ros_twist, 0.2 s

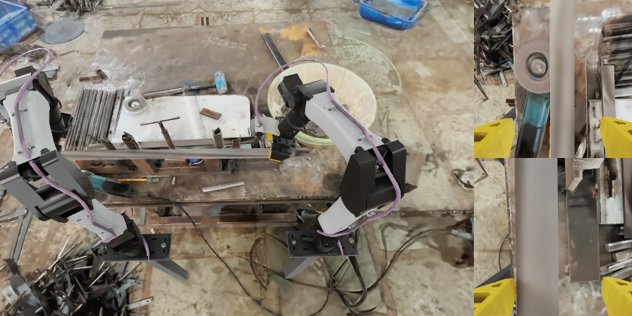R 256 -142 180, 0 40 -91, 100 -2 -1, 63. L 250 489 240, 4 41 -91, 100 -1 3, 64. Camera -187 -44 849, 52 1 -85, -2 -100 -3

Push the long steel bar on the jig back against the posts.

right_twist: {linear: {x: 0.013, y: 0.001, z: 0.000}, angular: {x: 0.01, y: -0.02, z: -0.02}}
right_gripper: {position: 0.064}
left_twist: {linear: {x: 0.000, y: 0.000, z: 0.000}, angular: {x: 0.00, y: 0.00, z: 0.00}}
left_gripper: {position: 0.064}
